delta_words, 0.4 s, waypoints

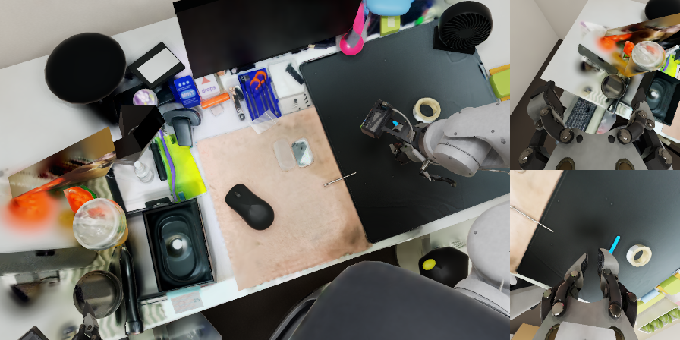R 304 1092 338, -24 93 28, 54 -12 83, 17. L -335 931 -43, -57 57 59, 73 2 68, 121. Camera 1162, 0 97 25, 100 0 0

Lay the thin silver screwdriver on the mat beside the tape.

R left 56 up 1 near 32 tipnear 4 ccw 26 tipright 5 open 1
